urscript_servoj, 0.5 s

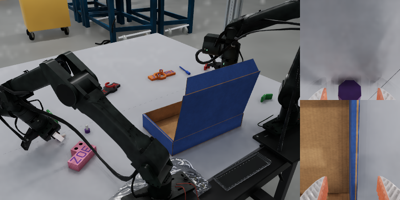R joints 32 83 57 -63 1 33, 207 -171 111, 2 -1 -100, -4 -100 1, 45. L joints 33 144 116 -72 29 -69, 422 433 20, 10 -49 -87, 98 19 1, 45. Camera -404 589 625, 71 -48 -51, -56 -83 0
servoj([0.5549, 1.4453, 0.9934, -1.1007, 0.0207, 0.5783]) # right
rq_move(129) # right
servoj([0.5678, 2.5173, 2.0221, -1.2591, 0.5076, -1.2017]) # left
rq_move(129) # left

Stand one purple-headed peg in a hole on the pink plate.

rq_move(127) # right
servoj([0.5643, 2.5206, 2.0221, -1.2592, 0.5076, -1.2017]) # left
rq_move(185) # left
